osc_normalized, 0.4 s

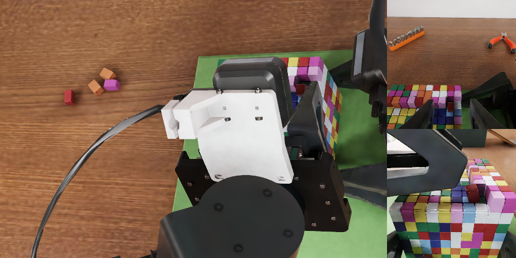R 326 10 28, -2 99 -14, 100 2 0, 81. L 320 24 92, 95 1 -30, 2 -100 2, 32. Camera 25 -203 698, 37 41 -83, 18 -91 -37

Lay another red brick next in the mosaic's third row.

[0.000, 0.000, 0.000, 0.000, 0.000, 0.000, -0.65, 0.033, 0.014, -0.042, -0.001, -0.010, 0.013, 0.74]
